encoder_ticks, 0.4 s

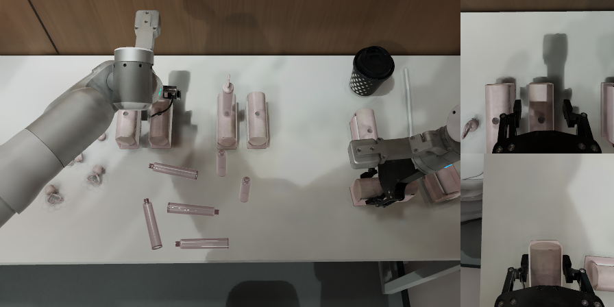R joints 102 57 -121 -81 35 8 68, 443 -282 85, -3 36 -93, 100 8 0, 46. L joints -81 22 88 -62 -130 40 55, 638 146 97, 46 2 -89, 1 -100 -1, 57. Camera 146 3 872, 42 -1 -91, 1 -100 2
3213,2699,672,1127,2445,2135,2818,46,1124,2304,3046,1339,564,2504,2676,57

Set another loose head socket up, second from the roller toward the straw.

3192,2653,704,1117,2555,2343,2696,0,1134,2310,3014,1327,564,2515,2698,58
